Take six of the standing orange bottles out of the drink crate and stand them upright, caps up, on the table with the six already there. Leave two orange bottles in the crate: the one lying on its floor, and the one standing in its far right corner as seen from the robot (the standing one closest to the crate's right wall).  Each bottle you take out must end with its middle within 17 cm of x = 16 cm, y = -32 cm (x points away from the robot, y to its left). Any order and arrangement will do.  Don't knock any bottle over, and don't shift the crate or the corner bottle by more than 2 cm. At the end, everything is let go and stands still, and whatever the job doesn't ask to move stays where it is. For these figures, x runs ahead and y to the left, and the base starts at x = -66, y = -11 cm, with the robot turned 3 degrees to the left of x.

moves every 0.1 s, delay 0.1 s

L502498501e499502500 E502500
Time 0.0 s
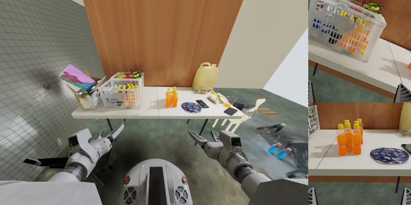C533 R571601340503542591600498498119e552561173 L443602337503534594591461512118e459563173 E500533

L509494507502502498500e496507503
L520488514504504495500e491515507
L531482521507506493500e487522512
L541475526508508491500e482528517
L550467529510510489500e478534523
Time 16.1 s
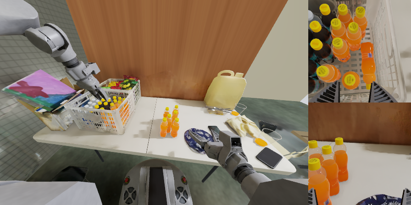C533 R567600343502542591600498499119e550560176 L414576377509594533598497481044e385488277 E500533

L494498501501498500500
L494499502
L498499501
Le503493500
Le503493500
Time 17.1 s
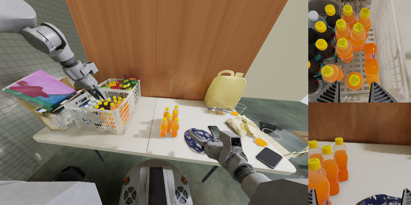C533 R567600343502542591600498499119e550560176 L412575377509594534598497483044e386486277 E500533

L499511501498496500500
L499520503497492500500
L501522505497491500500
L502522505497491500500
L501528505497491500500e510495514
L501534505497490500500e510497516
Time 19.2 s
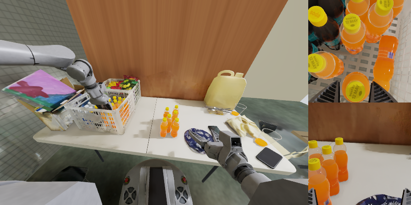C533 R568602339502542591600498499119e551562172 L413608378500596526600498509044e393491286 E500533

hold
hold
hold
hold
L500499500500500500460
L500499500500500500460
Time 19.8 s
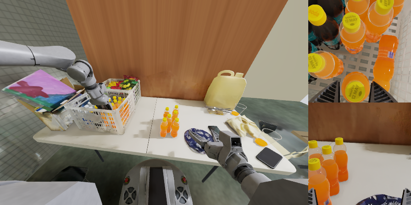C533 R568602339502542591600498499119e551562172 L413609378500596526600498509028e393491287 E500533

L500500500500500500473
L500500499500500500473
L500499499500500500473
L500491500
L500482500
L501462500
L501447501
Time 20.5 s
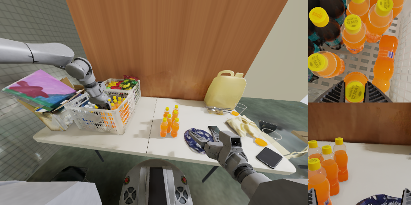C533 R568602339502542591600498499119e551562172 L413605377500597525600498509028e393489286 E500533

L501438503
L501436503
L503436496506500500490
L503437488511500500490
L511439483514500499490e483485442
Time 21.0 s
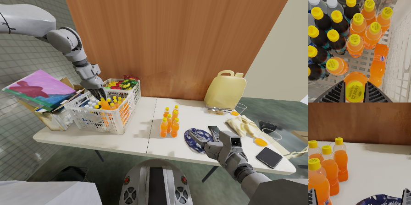C533 R567600343502542591600498499119e550560176 L411576379499596529600498510028e394477282 E500533

L516439483516500499490e485490441
L522441491513502499490
L523451495509503499490
L522466496504503500490
L526470498502503500490e520471492
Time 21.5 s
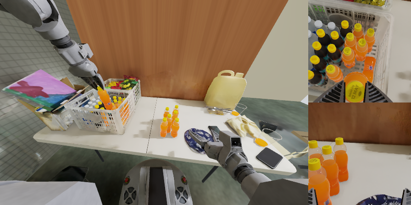C533 R567600343502542591600498499119e550560176 L419553373500589545600496507028e390472263 E500533

L529477498501504500490e525468495
L530479499501505501490
L533486498501506500490
L535493498500507500490
L536500497500507500490e522481501
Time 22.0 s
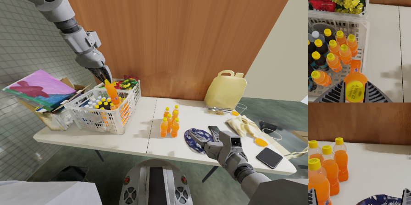C533 R567600343502542591600498499119e550560176 L434544372504589546600496498028e398462262 E500533

L536503497500507500490e524480500
L532500498501507501490
L533500499501508501490
L533503499500509501490
L533505498500509500490
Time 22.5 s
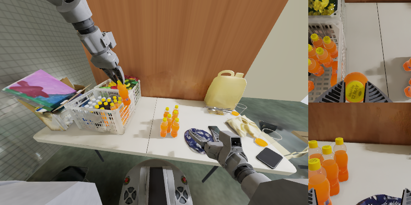C533 R567600343502542591600498499119e550560176 L452544371511589545599496484028e406455264 E500533

L533506498499509500490e514493508
L534505498499509500490e516492509
L533503499500509501490
L533504499500509501490
L533505499500509500490
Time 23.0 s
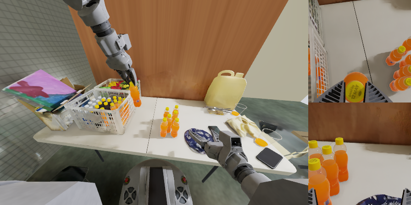C533 R567600343502542591600498499119e550560176 L469546370518589542595496469028e412453269 E500533

L533505499500509500490
L533504499500509500490
L534504500500509500490
L533505500500509500490
L533506499500509500490
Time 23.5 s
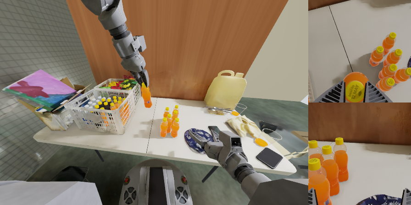C533 R567600343502542591600498499119e550560176 L486547370524589539589496454028e418452275 E500533

L534505499500509500490
L534505499499509500490
L534505499499509501490
L533506498500509501490
L534506498500509500490
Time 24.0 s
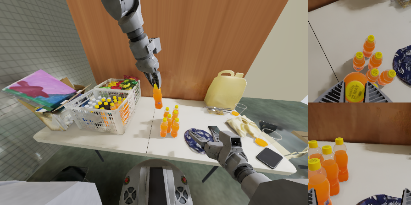C533 R567600343502542591600498499119e550560176 L503549370530589535580496440028e426453283 E500533

L535505499500508500490
L535505499499507500490
L535505498499507501490
L535506499500507501490
L536507499500507500490e520509517
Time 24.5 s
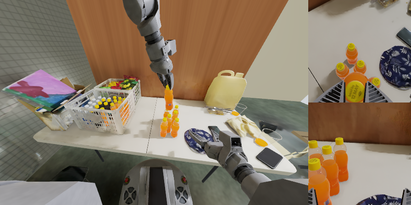C533 R567600343502542591600498499119e550560176 L520551370534589530571496430028e436454290 E500533

L535510499499507500490e521511518
L534514499499506501490
L533519499498504503490
L533522500498504503490
L521516499498503502490e523511511
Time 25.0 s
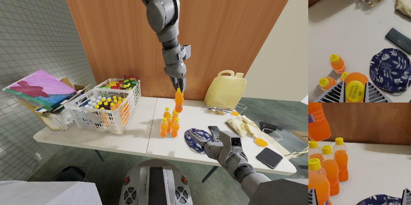C533 R567600343502542591600498499119e550560176 L539557371535590526564497423028e451459298 E500533

L519518500497502503490
L521524503496501505490
L518521501497501504490
L515524501497501505490
L515529505496500507490
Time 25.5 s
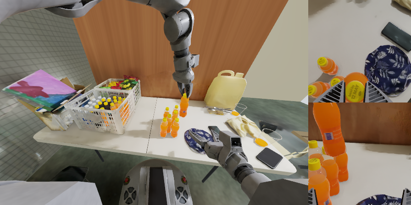C533 R567600343502542591600498499119e550560176 L546565372531593521563497422028e465466302 E500533

L512525503496500505490
L510528500496501504490
L508532503497500505490e540532498
L507525499497500504490e531523495
L506525496
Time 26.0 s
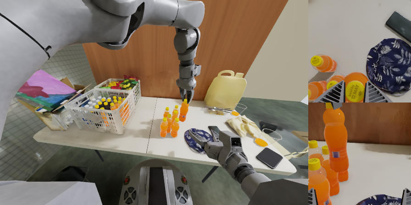C533 R567600343502542591600498499119e550560176 L551578375523596516563498422028e483479304 E500533

L503531498
L501537498
L500538499
L501523499
L501520499
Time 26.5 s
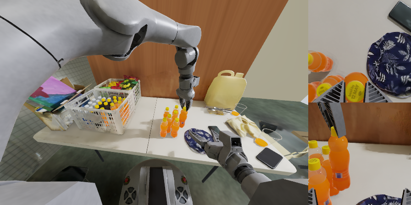C533 R567600343502542591600498499119e550560176 L551593375522597515562498422028e483484307 E500533

L501522500
L500524499
L501514498
L501511498
L501511499
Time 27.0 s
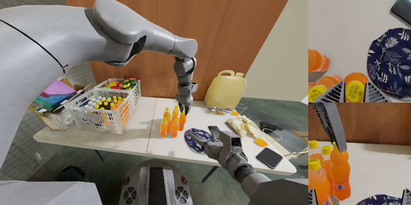C533 R567600343502542591600498499119e550560176 L552601375522596515562498422028e482488310 E500533

L500512499
L501510499
L500508500
L500507500e495506506
L500506500e494506506
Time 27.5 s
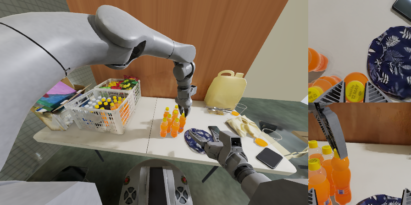C533 R567600343502542591600498499119e550560176 L552606375522596515562498422028e482490311 E500533

L499507499
L499507500
L500504500
hold
hold
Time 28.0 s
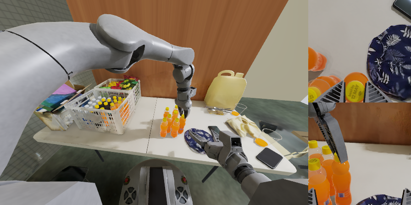C533 R567600343502542591600498499119e550560176 L552608374522597514562497422028e481492313 E500533

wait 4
L500500500500500500519
L500500500500500500519
L500500500500500500518
L500500500500500500505
hold
